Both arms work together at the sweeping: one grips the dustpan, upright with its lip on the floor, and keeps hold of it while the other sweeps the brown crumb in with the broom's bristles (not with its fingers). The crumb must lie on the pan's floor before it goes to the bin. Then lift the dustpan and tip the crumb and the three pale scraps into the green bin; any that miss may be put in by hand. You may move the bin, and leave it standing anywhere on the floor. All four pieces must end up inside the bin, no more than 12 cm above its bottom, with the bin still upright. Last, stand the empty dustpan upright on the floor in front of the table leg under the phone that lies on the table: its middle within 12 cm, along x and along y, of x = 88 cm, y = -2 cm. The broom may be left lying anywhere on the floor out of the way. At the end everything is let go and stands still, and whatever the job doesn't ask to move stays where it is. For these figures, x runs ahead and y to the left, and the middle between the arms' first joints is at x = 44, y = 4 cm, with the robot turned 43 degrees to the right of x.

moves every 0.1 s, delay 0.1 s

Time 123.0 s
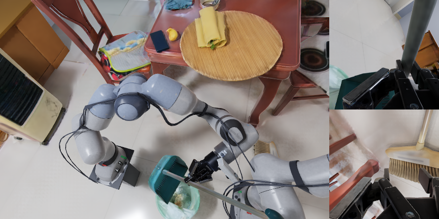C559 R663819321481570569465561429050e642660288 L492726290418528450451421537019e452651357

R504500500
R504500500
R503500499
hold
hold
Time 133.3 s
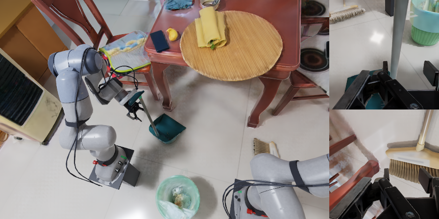C559 R664819321482570569465561429050e642661288 L429791405564551443434499425060e389645400

done
